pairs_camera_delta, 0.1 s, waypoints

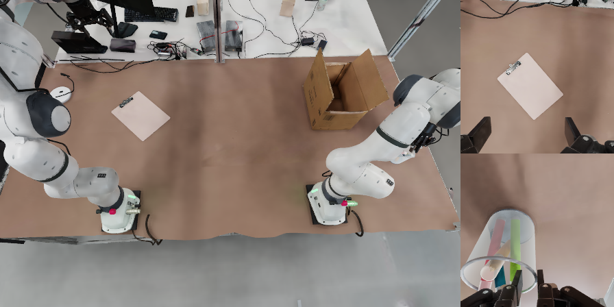R 982 -19 1236, -8 85 51, 99 11 -3, 21. L -532 -486 951, 1 31 95, 99 -13 3, 88. Camera 1211, 1 -41 -91

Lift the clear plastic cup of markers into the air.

R: position x=+5 y=+6 z=+5 rotation rx=-0.2 ry=+0.2 rz=+0.0 grip=+1
